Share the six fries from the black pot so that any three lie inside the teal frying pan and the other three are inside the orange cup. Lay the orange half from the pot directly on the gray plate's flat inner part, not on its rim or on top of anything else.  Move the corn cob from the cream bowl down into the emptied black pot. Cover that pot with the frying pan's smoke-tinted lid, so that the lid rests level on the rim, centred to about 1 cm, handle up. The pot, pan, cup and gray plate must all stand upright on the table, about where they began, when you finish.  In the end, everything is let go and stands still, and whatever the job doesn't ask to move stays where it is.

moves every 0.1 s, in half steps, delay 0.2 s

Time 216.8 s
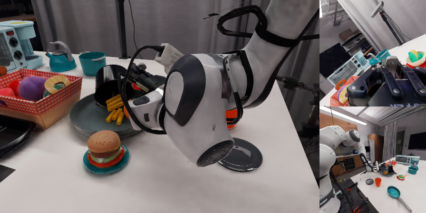C530 R480550390457489589568561540024e563454305

R498492504502500510490
R498492504502500510490
R498492504503500508490
R498490504501500507490
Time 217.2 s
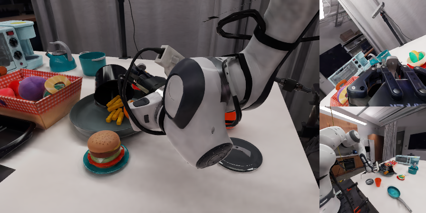C530 R480551391456488589567561541024e563455304

R499490502
R499490502
R499492502
R500494500
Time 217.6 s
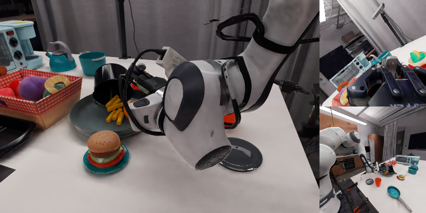C530 R479550391456486589565563542024e562456304

hold
hold
hold
hold
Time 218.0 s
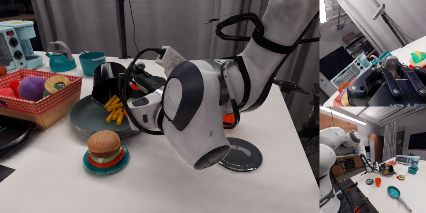C530 R479550391456486589565563542024e562456304

hold
hold
hold
hold
hold
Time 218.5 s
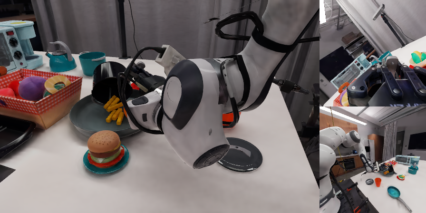C530 R479549391457486589565564542024e562456305

hold
hold
hold
hold
hold
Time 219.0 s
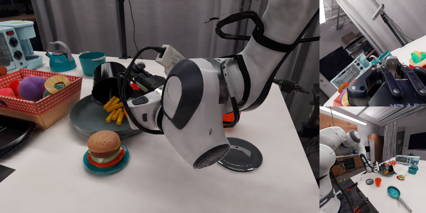C530 R479549391457486589565564541024e563455305

hold
hold
hold
hold
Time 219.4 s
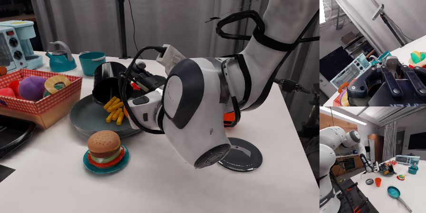C530 R480549391457486589565564541024e563455305

hold
R498494504
R497488510
R496480512
R496472516
R497454514
R500438509497500501490
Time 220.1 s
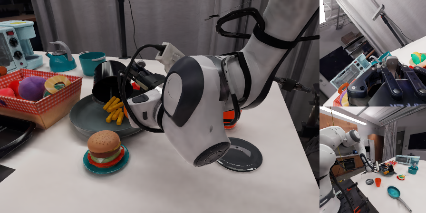C530 R479548391457486589565563541024e563454305

R520446487482506509490
R540460464466514519490
R569482434442524531490
R592500410425532543490
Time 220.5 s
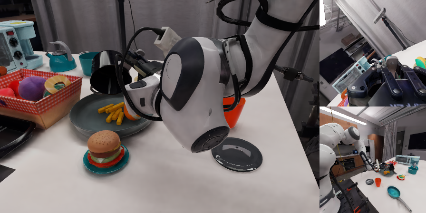C530 R480540392459487590564566539024e566447306

R605510392412536550490
R616512384406540554490
R617518377404542557490
R617524373402544558490
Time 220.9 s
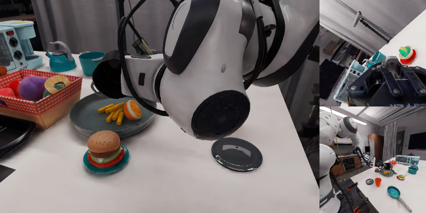C530 R490540379474513596554584504024e575433308

R613532367401546560490
R609536362401548560490
R603538361406548558490
R597538363411546554490
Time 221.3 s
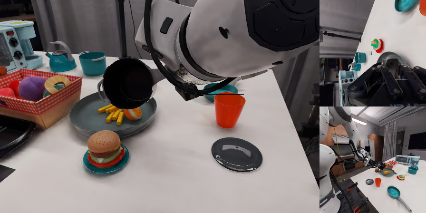C530 R505544359483552584526584453024e590417312

R582538367417546550490
R570538368419544547490
R561538369422544544490
R558538370424542540490
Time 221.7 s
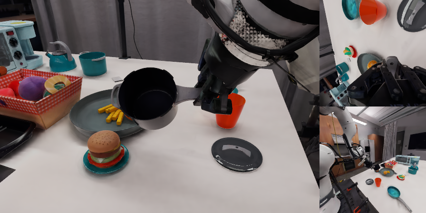C530 R517550338480579557494557418024e603408317

R552538383432540538490
R546538398438536534490
R532552427453530523490
R516566450465524516490
